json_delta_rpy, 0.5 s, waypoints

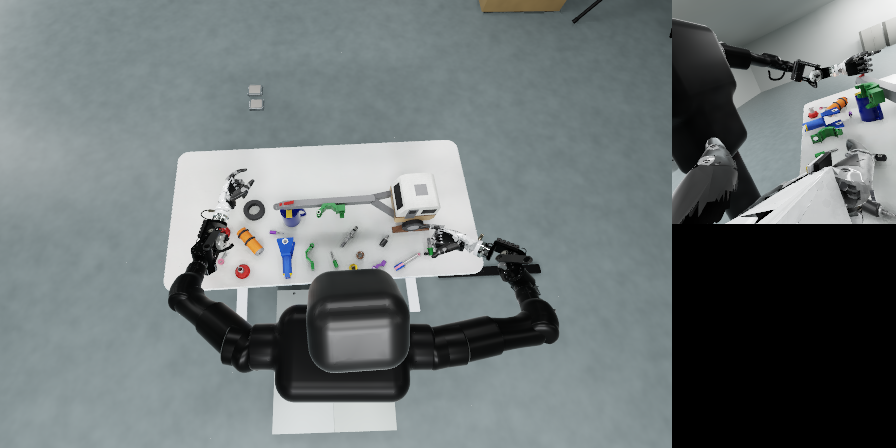R 314 -274 208, -18 98 7, 91 19 -36, 96, tips -15 88 202, -11 198 203, -29 117 165, -49 121 160, -70 124 156. L 555 317 197, 57 -75 34, 82 52 -24, 55, tips 18 92 206, 20 176 208, 30 114 157, 51 119 153, 72 125 149. Camera 2 26 1207, 35 -1 -94, 0 -100 1

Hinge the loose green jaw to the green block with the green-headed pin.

{"left": {"position": {"x": -120.1, "y": 48.2, "z": -36.3}, "rotation": {"roll": 24.2, "pitch": 4.4, "yaw": -3.4}, "grip": 0.45, "thumb": {"thumb_x": 0.4, "thumb_y": 3.5, "thumb_z": 0.3}, "index": {"index_x": 0.5, "index_y": -3.5, "index_z": 0.6}}}
